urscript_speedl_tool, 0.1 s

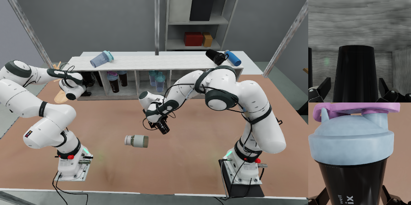R 48 939 698, 36 93 3, 83 -34 44, 89. L -640 843 1175, -1 25 97, -100 0 -1, 87. Camera 967, -1 70 71, 100 1 0

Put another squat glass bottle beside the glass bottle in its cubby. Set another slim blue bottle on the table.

speedl(in_tool([0.000, 0.000, 0.000, 0.00, 0.00, 0.00]), a=5) # right
rq_move(0) # right
speedl(in_tool([0.000, 0.000, 0.000, 0.00, 0.00, 0.00]), a=5) # left
rq_move(3) # left
